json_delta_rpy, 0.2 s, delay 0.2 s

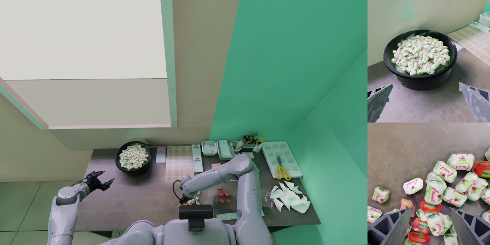R 263 2 31, 0 0 -100, 68 -73 0, 43. L 360 493 202, 70 -41 -58, -52 -86 -2, 83. Camera -56 46 1220, 63 -2 -77, -2 -100 1

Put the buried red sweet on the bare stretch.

{"right": {"position": {"x": -0.3, "y": 0.3, "z": -2.8}, "grip": 0.45}}
